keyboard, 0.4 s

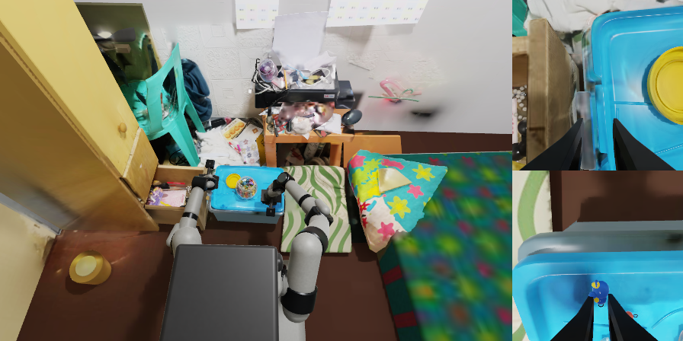R 73 1296 629, -1 100 0, -100 -1 7, 12. L -233 1256 745, 7 83 56, 99 1 -13, 24. Camera 1327, 0 84 54, 100 0 0

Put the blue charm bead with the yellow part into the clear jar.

R> a45 r81 w24 i6 e9 j4 x7
